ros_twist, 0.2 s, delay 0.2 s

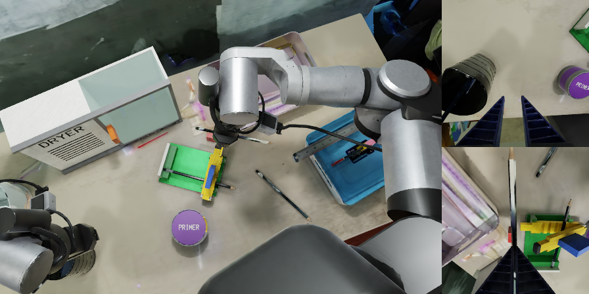R 384 -155 122, 0 1 -100, -72 69 1, 5. L 320 240 164, 5 -10 -99, -15 -98 9, 28. Camera 172 -11 982, 21 -13 -97, -53 -85 0

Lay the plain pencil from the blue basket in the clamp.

right_twist: {linear: {x: 0.018, y: 0.098, z: -0.078}, angular: {x: 0.02, y: -0.02, z: -0.12}}
right_gripper: {position: 0.000}
left_twist: {linear: {x: -0.025, y: 0.123, z: 0.040}, angular: {x: 0.00, y: -0.03, z: -0.51}}
left_gripper: {position: 0.028}
